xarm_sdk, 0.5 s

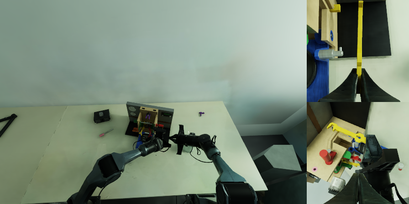R 312 -167 180, 43 64 -64, -89 16 -43, 0. L 345 -102 68, 47 -14 -87, -30 -95 -1, 5. Camera -54 -41 936, 66 -3 -75, -3 -100 1
right.set_servo_cartesian([312.2, -167.3, 179.6, -145.9, 39.6, -77.1])
right.set_gripper_position(0)
left.set_servo_cartesian([344.6, -101.7, 67.7, -179.2, -29.3, -17.8])
left.set_gripper_position(39)

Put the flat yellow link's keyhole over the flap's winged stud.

right.set_servo_cartesian([312.1, -167.2, 179.5, -145.9, 39.5, -77.1])
left.set_servo_cartesian([354.8, -93.5, 65.9, -180.4, -28.1, -13.6])
left.set_gripper_position(0)
